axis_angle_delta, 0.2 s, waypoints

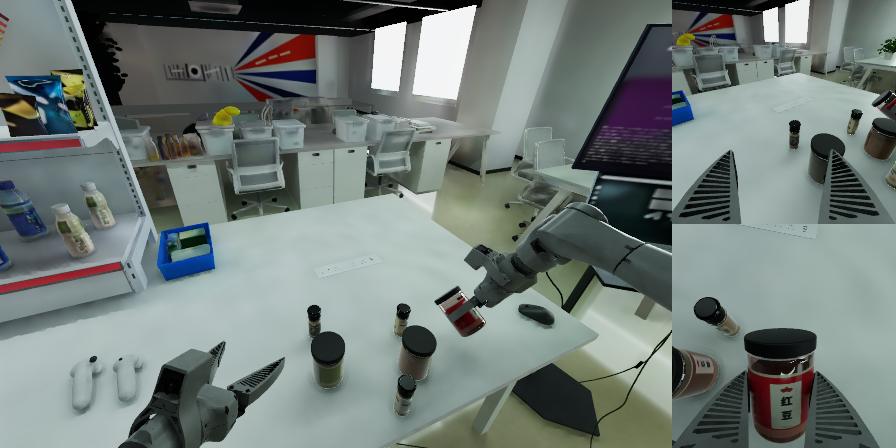R 597 -344 120, 30 21 -93, 58 -81 0, 82. L 380 186 227, 87 -23 -43, -26 -97 -1, 119. Base. Camera 46 26 716, 87 -1 -49, 0 -100 1

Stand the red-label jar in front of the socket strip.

right position: 0.6 -0.2 -0.2; rotation: 0.50 -0.75 -0.43 6.6; gripper: 7.3
left position: 0.0 0.0 0.0; gripper: 11.8
base: 0.0 0.0 0.0
